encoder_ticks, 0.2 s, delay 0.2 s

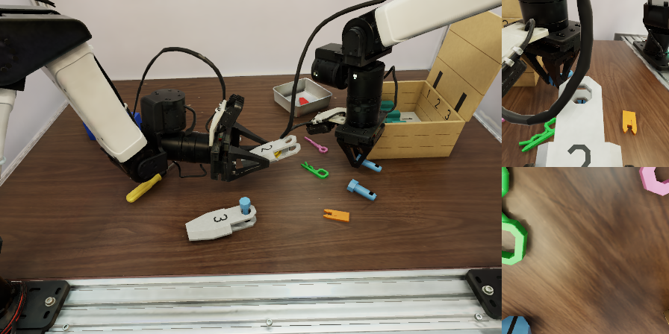R joints 38 114 81 -64 2 -17, 271 -198 39, -7 -10 -99, 82 -58 0, 20. L joints -43 122 44 68 50 6, 240 -3 85, -7 -99 -11, -100 7 3, 49. Camera -215 10 454, 75 1 -66, -1 -100 -3
2481,3341,2972,1318,2067,1856,20,1555,3440,2554,2820,2620,2116,49

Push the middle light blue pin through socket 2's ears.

2618,3133,2830,1655,2109,2027,0,1576,3284,2450,2579,2403,2216,5
